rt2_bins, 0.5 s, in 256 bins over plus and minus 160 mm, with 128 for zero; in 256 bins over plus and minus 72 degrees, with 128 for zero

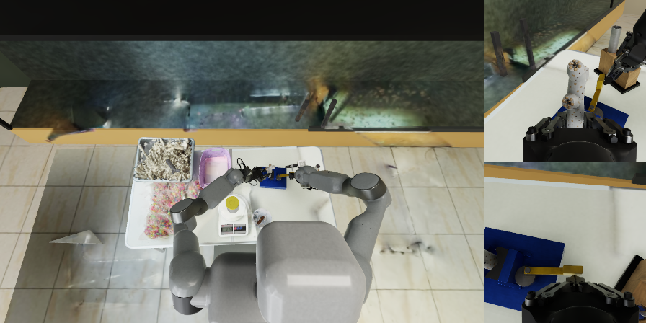R 582 -223 65, 36 6 -93, 15 -99 0, 0. L 589 -83 102, 39 -72 -57, -88 -47 0, 26. Camera 30 57 1448, 42 2 -91, 1 -100 -1

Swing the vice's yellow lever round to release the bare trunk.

0 167 149 129 128 128 128 255 128 128 128 128 128 128 255
